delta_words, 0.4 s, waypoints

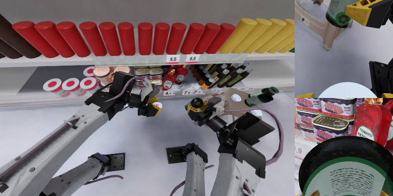R 243 364 166, -46 26 85, 87 -3 49, 42. L 61 348 155, 94 34 -3, 10 -36 -93, 46. Camera 572, 3 87 48, 100 -4 0

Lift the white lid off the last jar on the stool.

R right 60 up 20 away 20 tipnear 3 cw 24 tipleft 4 close 10 L right 20 up 25 away 5 tipnear 12 ccw 1 tipright 5 close 11
